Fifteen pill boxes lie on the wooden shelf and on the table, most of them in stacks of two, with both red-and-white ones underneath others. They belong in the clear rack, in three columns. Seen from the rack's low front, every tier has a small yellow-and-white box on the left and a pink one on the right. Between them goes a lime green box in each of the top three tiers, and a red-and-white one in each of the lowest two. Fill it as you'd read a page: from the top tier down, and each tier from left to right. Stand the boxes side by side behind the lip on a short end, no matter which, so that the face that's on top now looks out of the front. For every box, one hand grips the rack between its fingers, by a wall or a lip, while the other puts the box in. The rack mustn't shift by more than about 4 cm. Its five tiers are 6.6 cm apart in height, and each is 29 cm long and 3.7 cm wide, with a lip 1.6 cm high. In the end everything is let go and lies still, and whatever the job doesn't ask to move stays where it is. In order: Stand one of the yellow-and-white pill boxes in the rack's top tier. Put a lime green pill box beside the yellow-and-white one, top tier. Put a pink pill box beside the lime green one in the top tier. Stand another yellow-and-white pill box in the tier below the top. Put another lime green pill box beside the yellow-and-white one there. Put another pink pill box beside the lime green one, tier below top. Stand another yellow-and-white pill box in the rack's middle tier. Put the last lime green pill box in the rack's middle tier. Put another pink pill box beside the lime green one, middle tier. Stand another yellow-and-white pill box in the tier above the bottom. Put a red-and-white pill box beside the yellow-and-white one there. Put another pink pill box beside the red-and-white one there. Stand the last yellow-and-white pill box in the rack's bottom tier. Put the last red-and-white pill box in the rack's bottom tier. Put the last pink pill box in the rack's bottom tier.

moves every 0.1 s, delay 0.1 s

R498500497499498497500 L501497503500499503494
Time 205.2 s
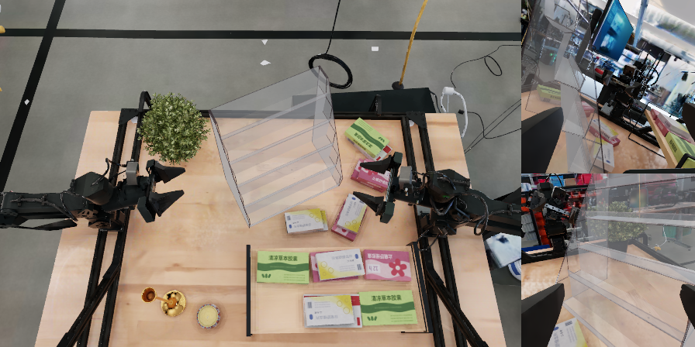C567 R559715339405506531531509595080 L453706335597485520511453413080

R496500494499497493500 L502493507500498506494
R491498485497494486494 L504484516500495513487
R486497477496490479494 L507479522500494520487
R483496469496488473495 L510472528500494523487
R482496464496487470500 L512470531499494525487
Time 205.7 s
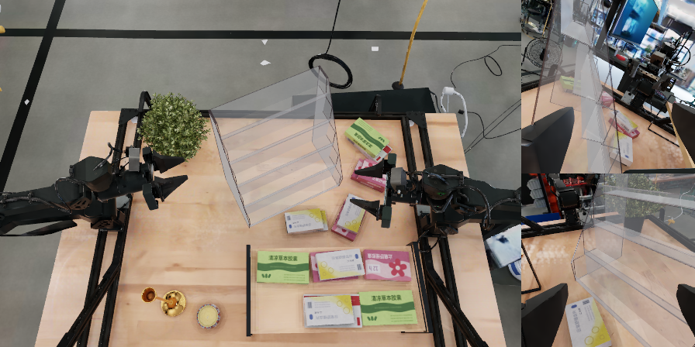C567 R555714332406529520522507597075 L455699342596506528527456414063

R483495457497487468500 L512469534499495524487
R484495455498487467500 L511469534499497524487
R486494452500488469500 L510470534498500521487
R488495452501489470500 L510471533498501519487
R489494452502490472500 L513475532497503517487
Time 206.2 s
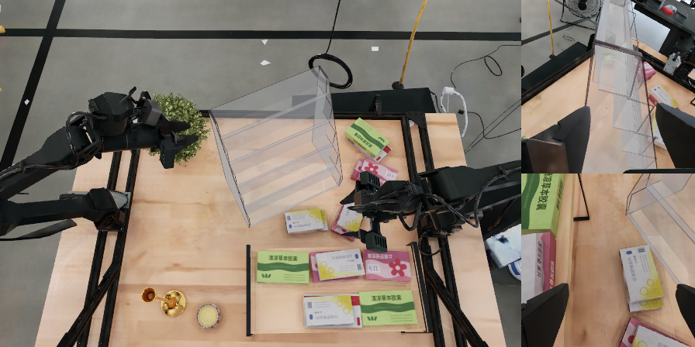C567 R546713310435576499503503600074 L461685359584545531547470417040

R490493454503491473500 L515476530496505516491
R493494458503493477500 L520483527495507514500
R494495462503494481500 L524487523494509512500
R496497474502496487500 L520493516495508508500
R497498484501498492500 L514497510496506504500
